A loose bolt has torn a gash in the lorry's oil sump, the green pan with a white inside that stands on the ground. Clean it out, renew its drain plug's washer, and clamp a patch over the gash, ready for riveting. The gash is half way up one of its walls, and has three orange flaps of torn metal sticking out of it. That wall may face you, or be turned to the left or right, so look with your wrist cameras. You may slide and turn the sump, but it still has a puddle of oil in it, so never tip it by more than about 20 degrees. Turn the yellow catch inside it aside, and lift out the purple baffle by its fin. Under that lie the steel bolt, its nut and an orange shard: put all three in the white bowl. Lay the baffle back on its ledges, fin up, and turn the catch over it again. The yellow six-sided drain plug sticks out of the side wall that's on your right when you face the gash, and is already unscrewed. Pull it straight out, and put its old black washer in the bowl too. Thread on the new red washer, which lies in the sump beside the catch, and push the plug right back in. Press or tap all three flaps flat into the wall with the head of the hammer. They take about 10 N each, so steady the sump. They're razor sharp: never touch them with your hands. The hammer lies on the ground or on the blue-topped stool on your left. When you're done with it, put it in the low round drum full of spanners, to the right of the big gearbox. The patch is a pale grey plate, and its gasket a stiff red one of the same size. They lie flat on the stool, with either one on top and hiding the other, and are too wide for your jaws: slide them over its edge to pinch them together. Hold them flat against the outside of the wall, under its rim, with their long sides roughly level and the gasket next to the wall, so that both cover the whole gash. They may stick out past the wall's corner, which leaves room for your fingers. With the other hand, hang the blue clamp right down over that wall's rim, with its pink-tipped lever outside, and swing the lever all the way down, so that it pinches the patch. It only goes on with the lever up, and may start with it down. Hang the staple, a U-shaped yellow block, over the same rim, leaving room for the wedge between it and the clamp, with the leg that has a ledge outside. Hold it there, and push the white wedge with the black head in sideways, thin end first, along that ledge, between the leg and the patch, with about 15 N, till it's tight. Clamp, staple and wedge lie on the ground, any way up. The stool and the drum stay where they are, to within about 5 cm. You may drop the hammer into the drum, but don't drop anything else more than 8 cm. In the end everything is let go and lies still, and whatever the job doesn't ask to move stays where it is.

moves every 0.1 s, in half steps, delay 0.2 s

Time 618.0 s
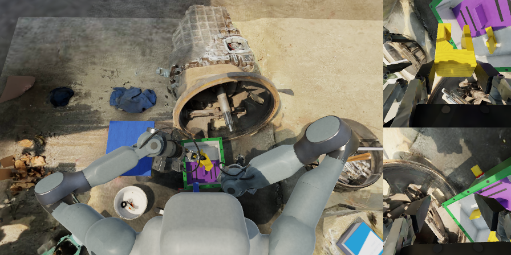C568 R542825340513587547448546428066e596699322 L505821343563577507432551552052e381749291

L514506467519526507490e497460530
L515506474519526507490
L513506477513520504490
L518506477510518503490
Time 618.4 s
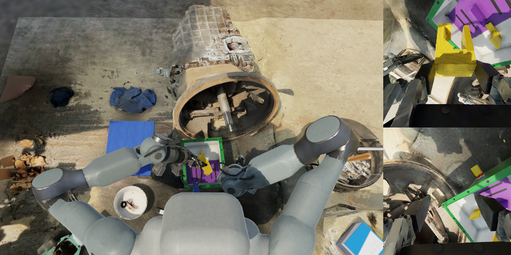C568 R542825340513587547448546428066e596699322 L506822338561579508440540569052e381745293

L519508478513518506490e510472534
L521510475513520506490e513464542
L513504482507514503490
L512508484505510503490
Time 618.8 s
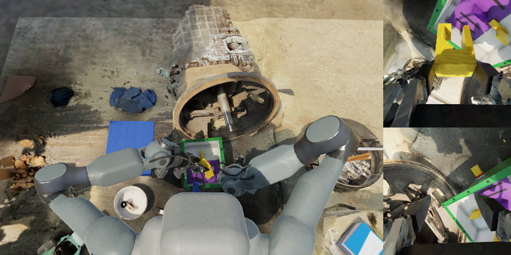C568 R542825340513587547448546428066e596699322 L510824334559580507448531580052e383742298

L518508482509514504490e518478533
L523510475511518505490e524470543
L518508482510516507490
L518510480508516506490
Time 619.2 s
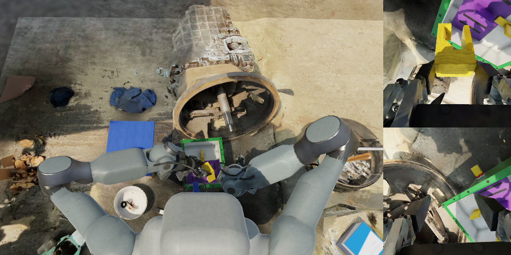C568 R542825340513587547448546428066e596699322 L513826330557582506456524587052e386739304

L520510481509516504490
L521510479509516504490e531468542
L519510478506516505490e535458548
L510506489505510504490
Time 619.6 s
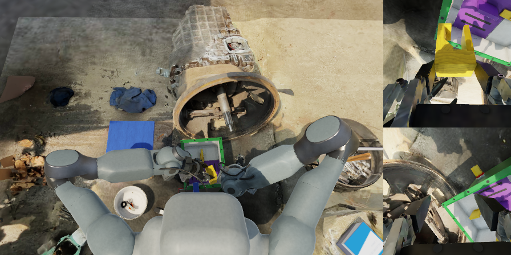C568 R542825340513587547448546428066e596699322 L517828326554584505466517592052e391736310

L509508491505508503490
L511508490507510503490e526476528
L516508485507512503490e534468536
L511506490507512503490
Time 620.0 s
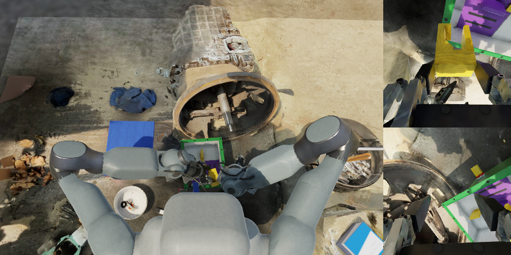C568 R542825340513587547448546428066e596699322 L520829324553585504472512595052e396731316

L508508488505510504490
L510506489505508504490
L510504494504506502490e528472525
L508504493504506502490e530464525
